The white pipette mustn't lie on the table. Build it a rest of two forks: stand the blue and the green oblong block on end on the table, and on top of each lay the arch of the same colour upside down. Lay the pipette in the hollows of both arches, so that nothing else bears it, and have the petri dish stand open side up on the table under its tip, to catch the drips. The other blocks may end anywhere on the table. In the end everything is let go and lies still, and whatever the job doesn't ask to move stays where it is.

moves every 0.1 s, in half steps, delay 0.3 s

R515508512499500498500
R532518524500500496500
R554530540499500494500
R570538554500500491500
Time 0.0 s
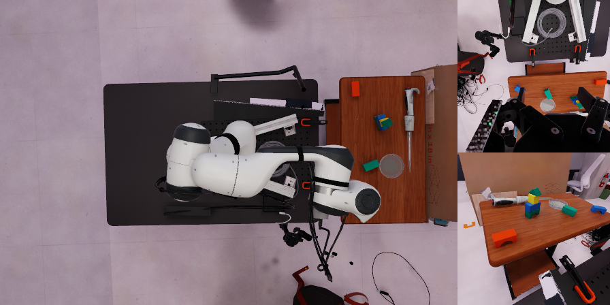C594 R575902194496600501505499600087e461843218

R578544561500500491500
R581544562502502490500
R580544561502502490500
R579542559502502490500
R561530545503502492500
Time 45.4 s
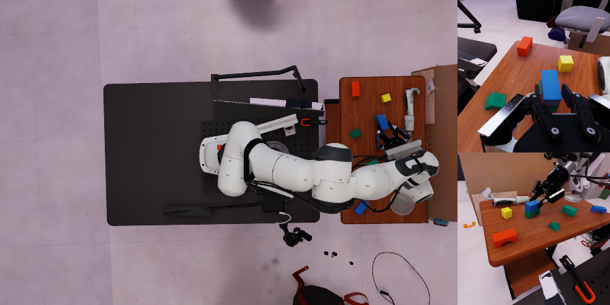C594 R639994249473553580595500532042e567879204

R502502499500500500460
R503500501500500500460
R503500501500500500463
R503500501500500500472
R503500501500500500472
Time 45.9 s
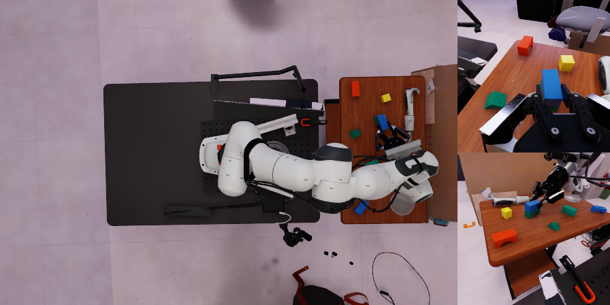C594 R638994249473553580595500532033e567880204

R502500499500500500472
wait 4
R501480497497502499490
R501460493495506498490
R500442478482514496490
R497428463470524493490
R488424454461530493490
R478422453457534495490
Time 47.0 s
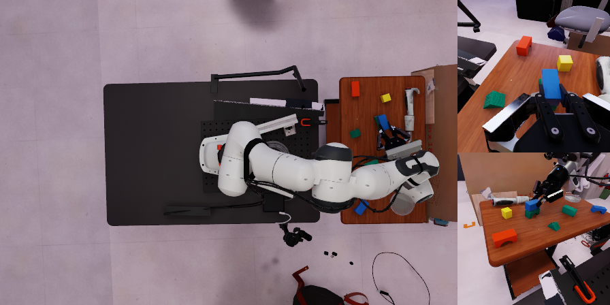C594 R640993249474554580595499531029e566878205

R470430450453534497490
R466440450454536498490
R463452449453536499490
R461462446452534502490
R460470444451532505490
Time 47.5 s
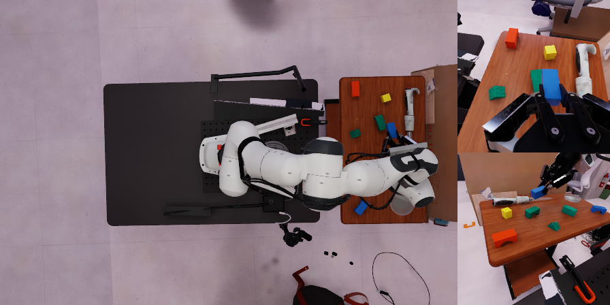C594 R644982240492572569599498514029e556863209

R462474443450532507490
R465478444450534507490
R467482443453534508490
R469488444453534508490
R471492443454534510490
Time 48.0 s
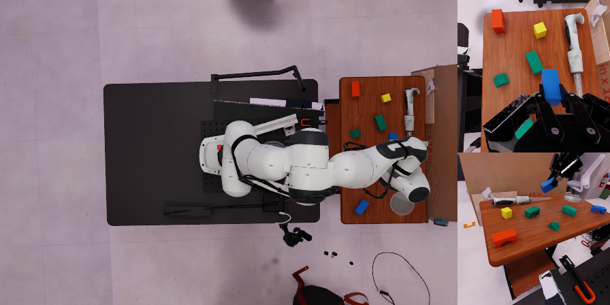C594 R644977230504589546600500493029e545852215

R476496443454532512490
R478498444455532514490
R481504445455534514490
R483508444456534515490
R486514445457532517490
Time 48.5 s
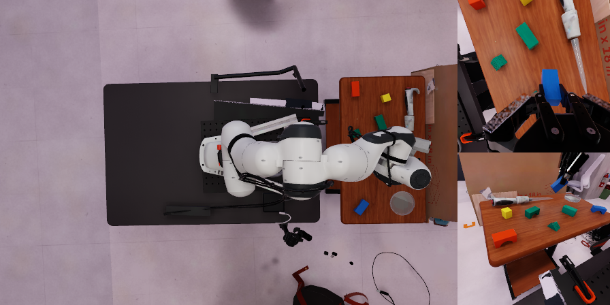C594 R642975219504598518596501472029e541849219

R489522443459532521490
R494530443458532523490
R499536440457532526490
R501544439458532528490
R502548438458532528490
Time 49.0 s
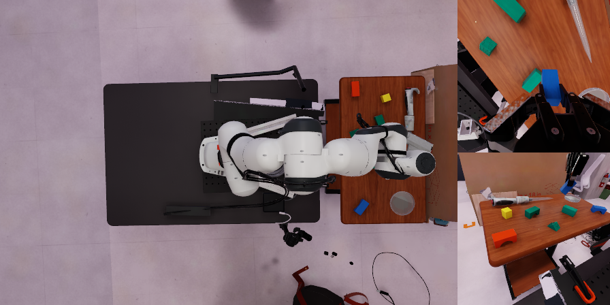C594 R639977210495600492588500452029e543850223

R503552440461530529490
R505550444464528527490
R506544450470522524490
R507538461476516519490
R506532468480512514490
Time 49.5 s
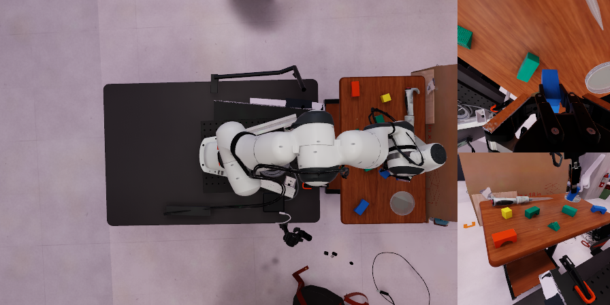C594 R638985200476593474576502435029e553860228

R504524476483508511490
R501518479487506509490
R497514481488504508490
R496512484490504507490
R495512485492502506490
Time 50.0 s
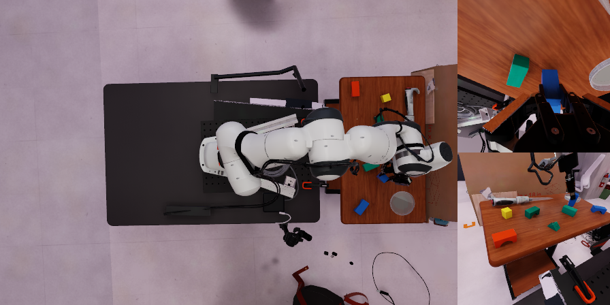C594 R639993196465588467569501428029e562871231

R495512487494502505490
R494508487496500504490
R495502489496500504490
R495498489
R495498489
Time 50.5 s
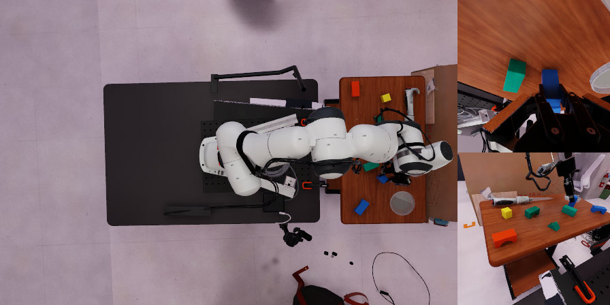C594 R639996195463586466568500427029e564874232

R493498490
R492498488
R493498490
R496498493
R498500496
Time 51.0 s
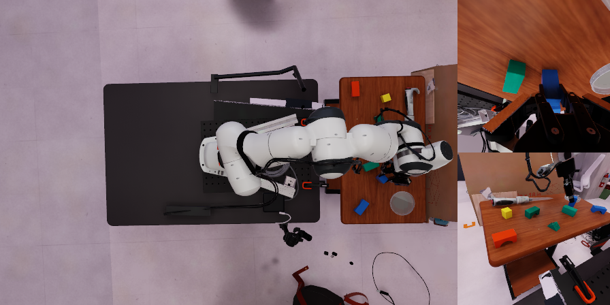C594 R639996195462586465568500427029e564875232

hold
hold
hold
hold
hold
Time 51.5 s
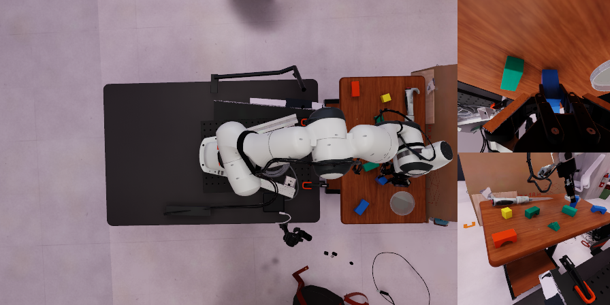C594 R638996193461585464568500427029e565875231

hold
hold
hold
R500498500500500500526
R500498500500500500526
R500498500500500500526
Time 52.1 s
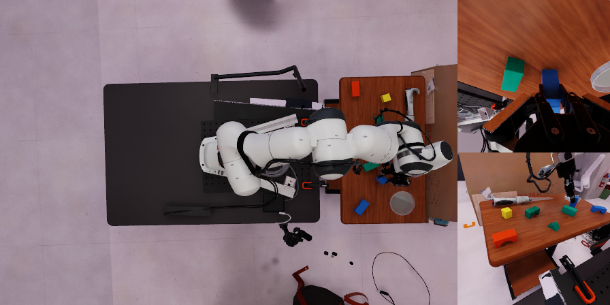C594 R638996194461585464568500427029e565875231

R500500500500500500516
R499500498500500500506
hold
hold
hold
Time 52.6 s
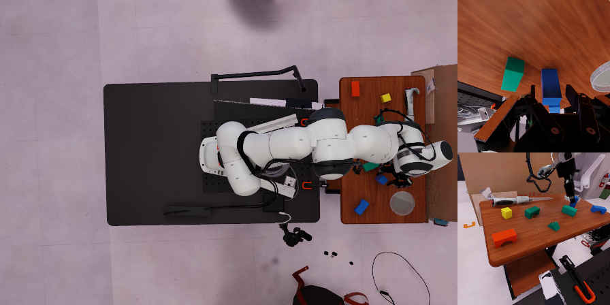C594 R638996194461585464568500427055e565875231

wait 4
R506482508
R514464515502502499500
R522438529508504489500
R523416542517506480500
R508422543526508471500
R490436543536512464500
R470464533540512460500
R455482527542512459500
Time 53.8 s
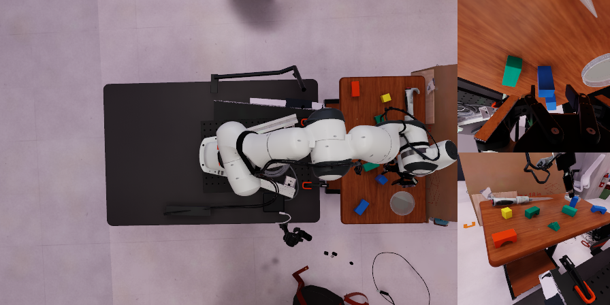C594 R642991195464586465568499427054e563873231

R446494523541512457500
R444498522541510457500
R444498522540510455500
R445496519537510454500
R445494514535510453500
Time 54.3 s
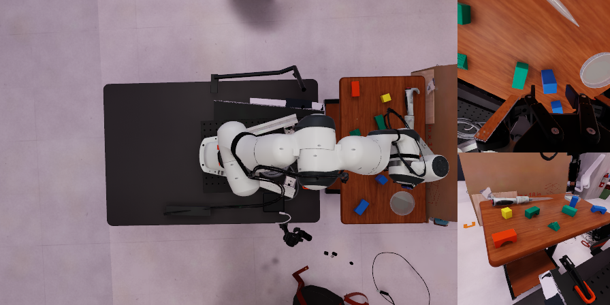C594 R642983199485598486561498421054e551857225

R445494512532510452500
R445494507529512452500
R447496502528512453500
R446500496524512454500
R451502491520512459500
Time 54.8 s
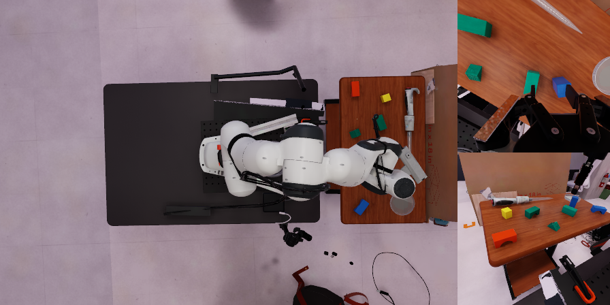C594 R636984202512599510556502417054e541849218

R457504486512510467500
R459510485510510466500
R459514485512512462500
R454522485515514459500
R451530487518514455500
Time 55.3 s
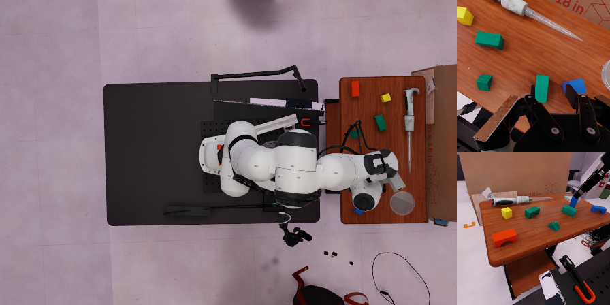C594 R630986205538589526551503414054e536846213

R453534483517512458500
R456536480513512464500
R460536482508512471500
R468530485504510482500
R470528490503508487500
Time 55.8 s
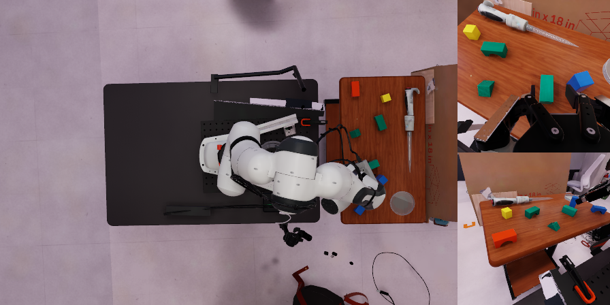C594 R625989205562571533546502411054e536846209

R473526491503508487500
R472526489503508487500
R469530487503510487500
R467534483504510489500
R469532482503510492500
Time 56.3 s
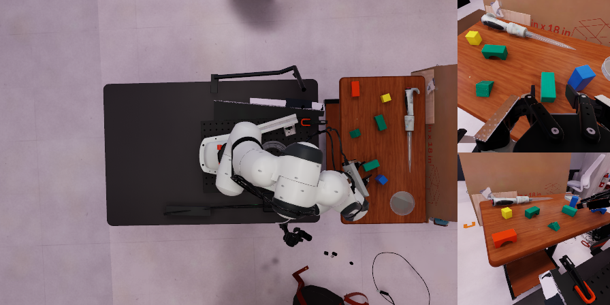C594 R623992205572559535544500410054e538848205

R471526483501508497500
R477522485498508501500
R479516486496508502500
R480514488496506502500
R480514488496506502500
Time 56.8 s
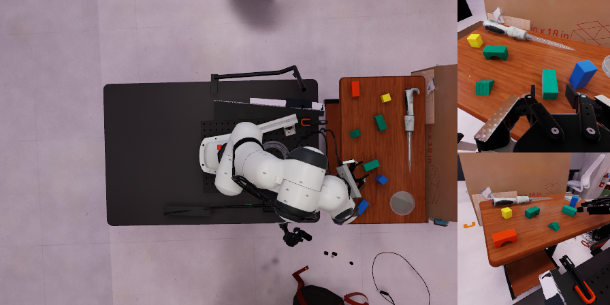C594 R621994205577552536542501409054e540850202

R481514489497506504500
R486510494
R492506497
hold
hold
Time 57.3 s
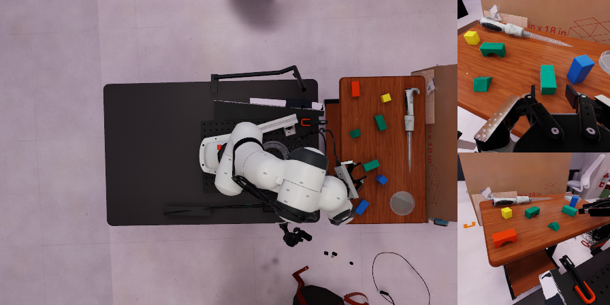C594 R619995204578553534540500408054e540850202

hold
hold
R514508506
R530516510
R543526514
R553536516
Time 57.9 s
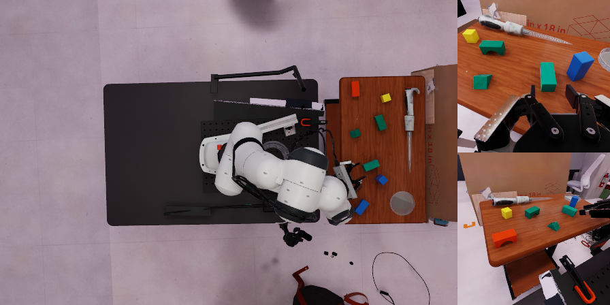C594 R618996203578553533539500408054e541851202

R548536516
R540536513
R526528507
R516518501
R510512497499500503488
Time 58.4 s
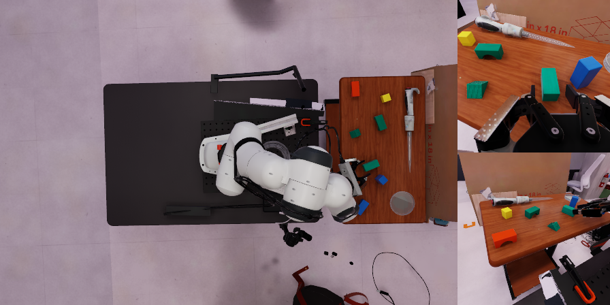C594 R625999206579552533539500408054e545853203

R508506498498500501488
R508504498498500501492
R508504498
R506504499
R504504498
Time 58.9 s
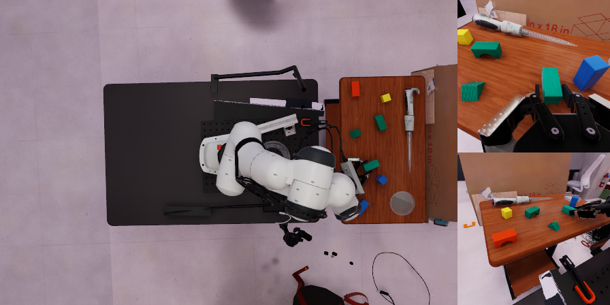C594 R626999207578552533539500408042e548856202

R501504497
R500502496
R498500496
hold
R499500498502500499460
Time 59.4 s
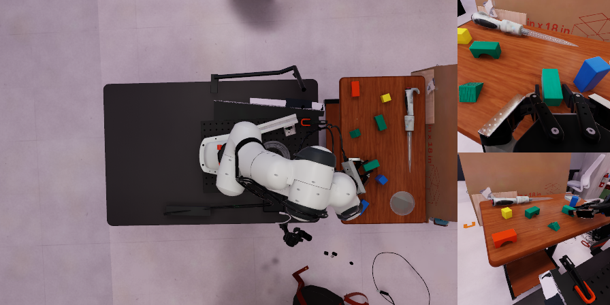C594 R627999207578553533539500408042e548856202

R498500501500500500460
R498500501500500500463
R499498503500498500472
R499498503500500500472
R498498501500500500472
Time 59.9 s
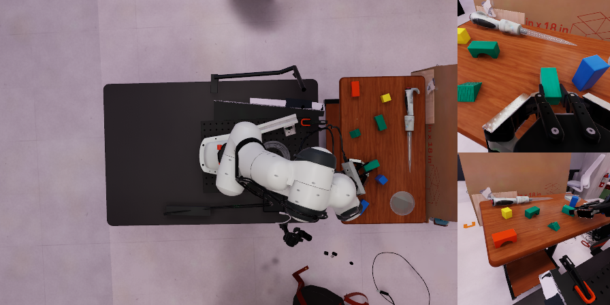C594 R627999206578553533539500408029e548856202

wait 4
R498478501501496502490
R497458504500494504490
R495450507496482513490
R490442512490470521490
R489448514487462527490
R492456515485460528490
R491468518483460529490
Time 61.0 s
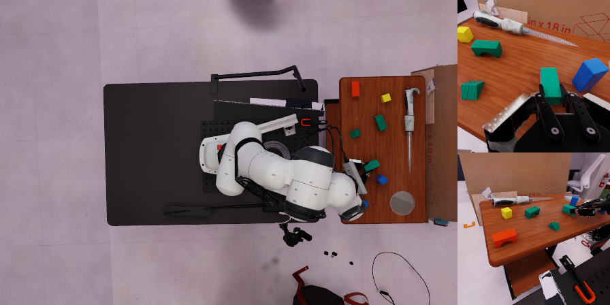C594 R626999207574557535543499410029e546854203

R490480521481460530490
R488488522479460529490
R489490519476460528490
R489490519475460526490
R490490516472460525490
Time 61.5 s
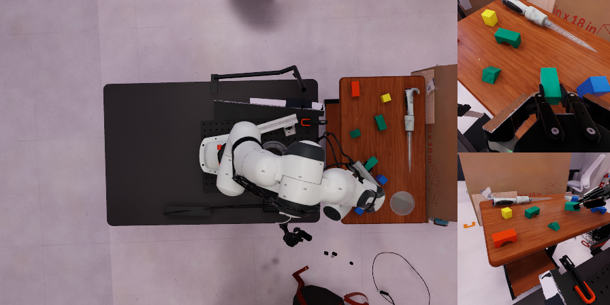C594 R624994208553572545566499425029e540849207

R489490514471460523490
R488490513471460522490
R488492511470462520490
R488492511469462518490
R485494510468462516490
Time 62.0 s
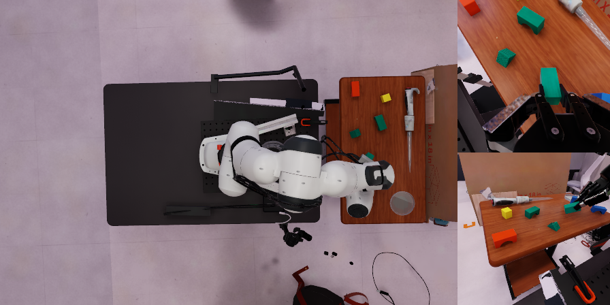C594 R622993211528586543584499447029e539848210

R485492510467460514490
R485492510465460511490
R487492509464460509490
R486492507463462507490
R483494506463462507490
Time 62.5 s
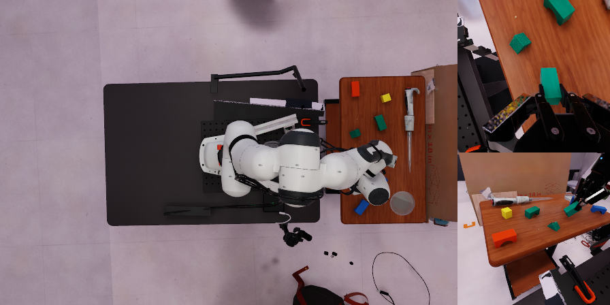C594 R620993213509595529596500472029e539847215

R480494505464462505490
R479494506463460503490
R478494505463460498490
R476492505462460497490
R476492505464460496490
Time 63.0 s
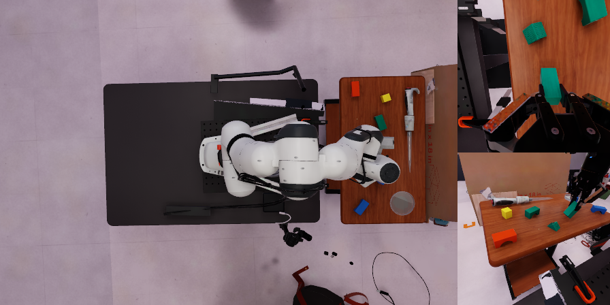C594 R620993215501599510600500496029e538847219

R476492505465462493490
R478492505466462490490
R478492505465460488490
R476494505467460488490
R477494507468460485490
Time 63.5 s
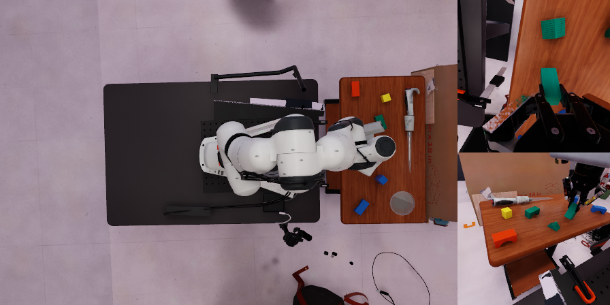C594 R618993217504599485596500527029e536846225

R479496506470462484490
R480496505470462481490
R484502504475466481490
R486508503480470483490
R491512500484476486490
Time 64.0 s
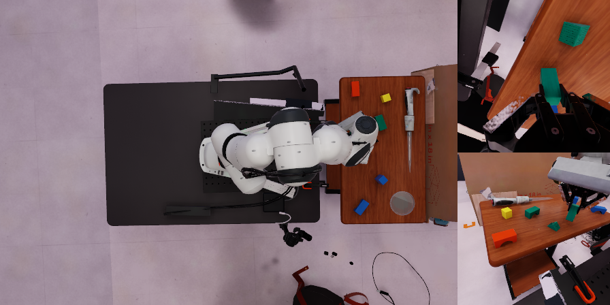C594 R616993219520593468585500553029e534846229

R496516497488484490490
R500520496492492493490
R504520494496496496490
R507514492496498497490
R510508493
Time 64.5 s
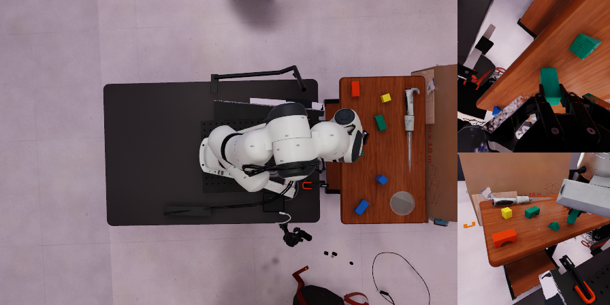C594 R613994221534586463575500566029e533846233

R512502492
R510502493
R508502494
R507502492
R508502494
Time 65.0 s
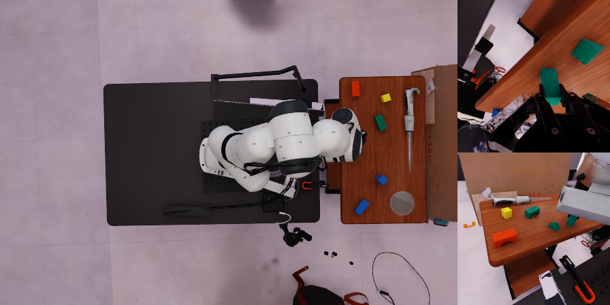C594 R613996221534586462574500567029e535847235

R504502496
R504502498
hold
hold
hold
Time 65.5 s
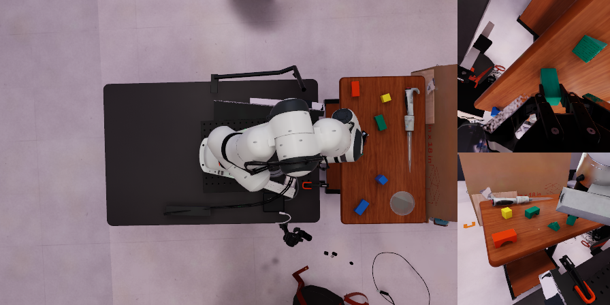C594 R614996220535585462574500567029e535847236

hold
R498502501500500500525
R498502501500500500525
R498502501500500500525
R500500500500500500516
R501496502500500500506
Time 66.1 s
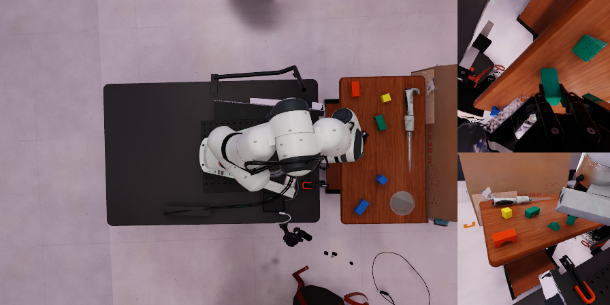C594 R614996220535585461574500567033e535848236

R503494501
R503494501
R501496502
R500496500
hold
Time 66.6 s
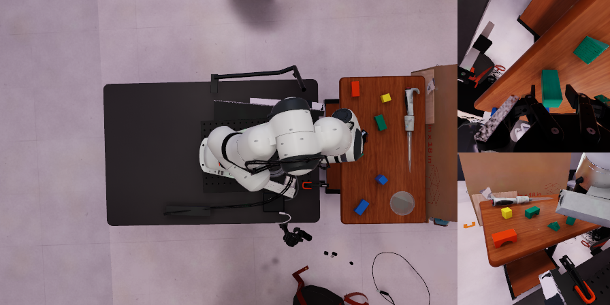C594 R614997220535585461574500567054e536848236

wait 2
R491478509
R484462517
R479436533509504509500
R472418543515506517500
R480428541526510525500
R489446532533510530500
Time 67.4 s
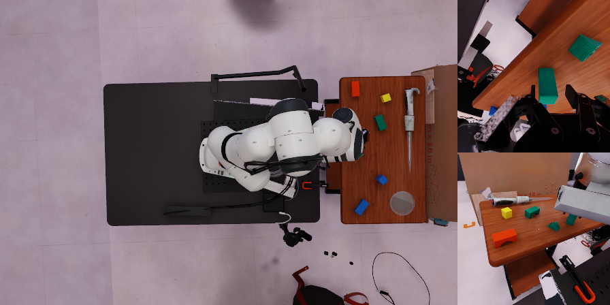C594 R615994222536586462574499567054e534847235

R500474518537512533500
R510496511538512535500
R520510508539510537500
R530516512539510537500
R541520515539510534500
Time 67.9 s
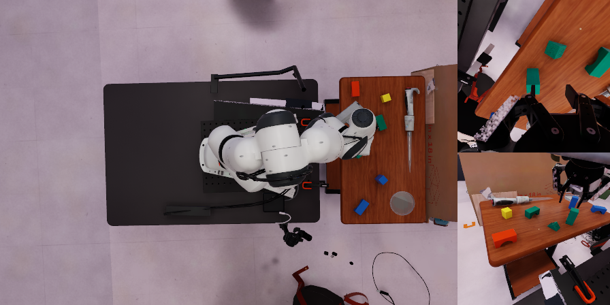C594 R616984230521595478579497561054e526842227

R547524517539510534500
R547528519541510533500
R548530520541510533500
R549532522543512532500
R550532524545512531500
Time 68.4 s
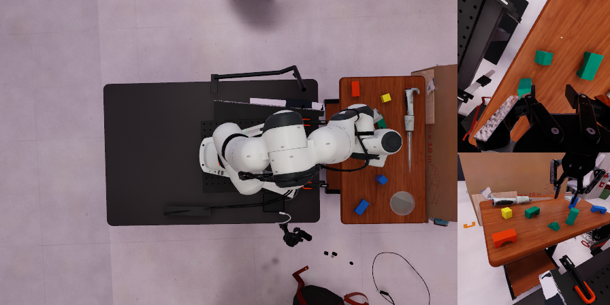C594 R621984232501600503584498554054e532844227

R551534526547512530500
R553534525548512529500
R554536527550512528500
R556536526551512526500
R542530521539508519500
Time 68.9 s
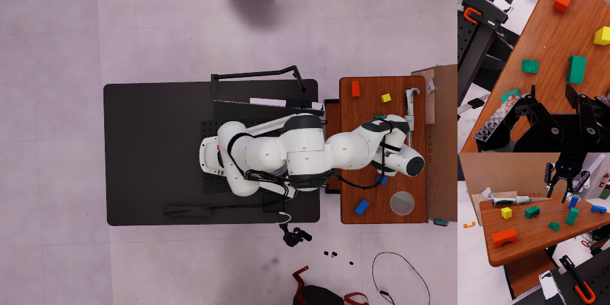C594 R628987235485594530589499546054e545852225

R539528520535508516500
R534524523533508517500
R533520526532508515500
R528516520529506512500
R525516514526506512500
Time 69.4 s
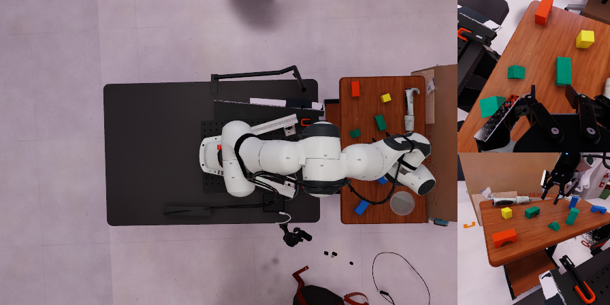C594 R635991237477582552592500540054e557863219

R522514513523504511500
R521514514523506511500
R522514516525506510500
R519514515525506510500
R514512511520504508500
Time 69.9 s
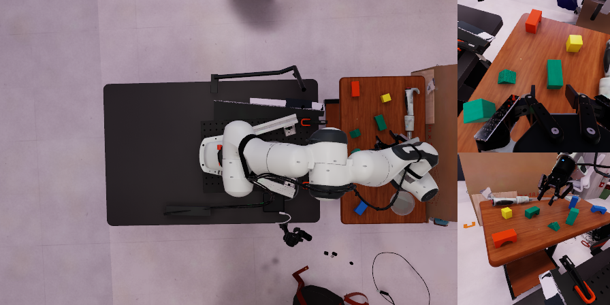C594 R639993239475573563593500537054e563871215

R511508508514502506500
R507504510511502504500
R505500511509500504500
R503500510509500504500
R502500508507500505500
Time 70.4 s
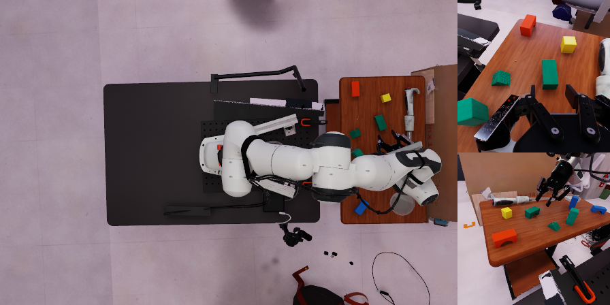C594 R641995240474567569594500535054e566876212

R503504505506502504500
R501504502
hold
hold
hold
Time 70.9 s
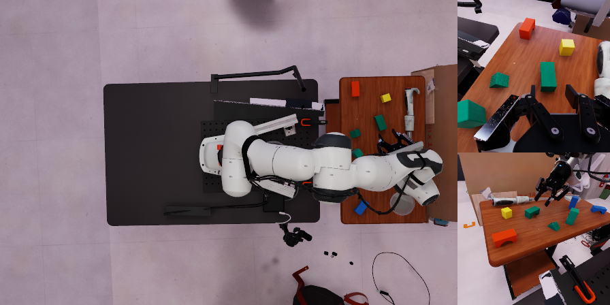C594 R641995241474565571594500535054e567877212

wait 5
R495508512
R489518523
R485530537
R481544543
R484546539
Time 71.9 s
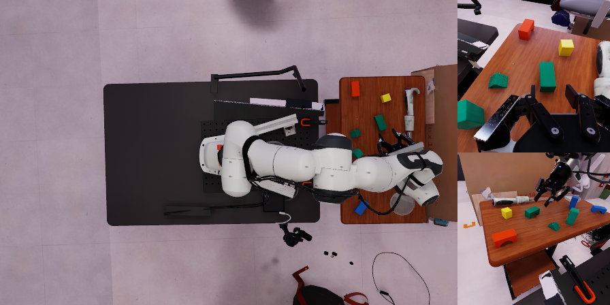C594 R642995241474564572594500534054e567878211

R487542531
R493530517
R496520506496502496500
R500514500496502496489
R501512497496502496489
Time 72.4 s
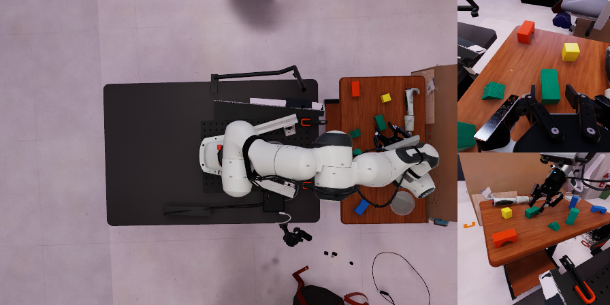C594 R639999249472562573594501535054e568880213

R499512498496500496493
R499512498
R497510499
R496506502
hold
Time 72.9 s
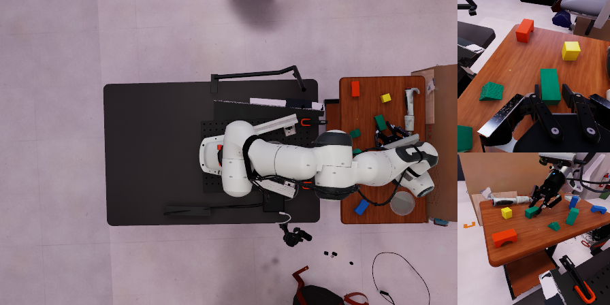C594 R639999249473563573594501534043e568880214

hold
R499496498
R498494496
R500494496500502500460
R498496496500500500460
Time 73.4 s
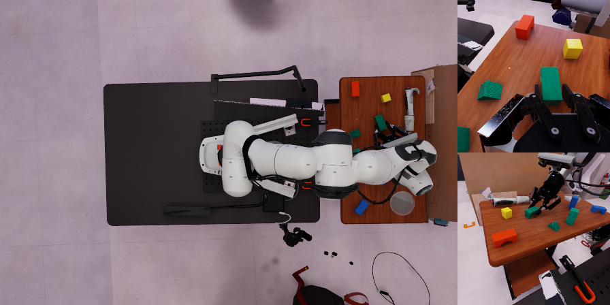C594 R639999250473564572594500535043e568880214

R497498499500500500462
R498498501500500500470
R498500501500500500470
R501500502500500500470
hold
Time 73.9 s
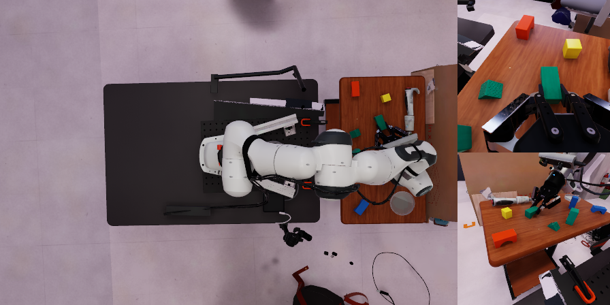C594 R639999249474564572594500534030e568879214

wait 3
R502480499
R502462499497502499490
R500452500484504495490
R496448502471508492490
R491456505459510489490
R483466506453512490490
R478478505446512491490
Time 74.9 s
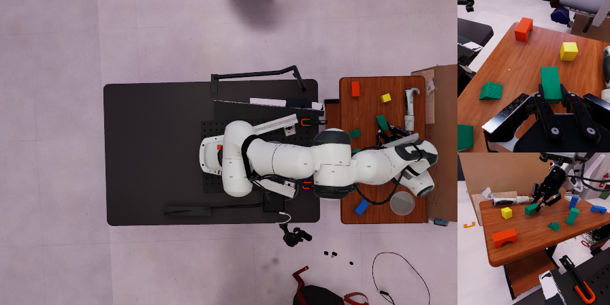C594 R640998249476567570594498533030e566876216

R475486499446512491490
R478492496446512491490
R480494492447512493490
R482494491447512493490
R487494491447512493490
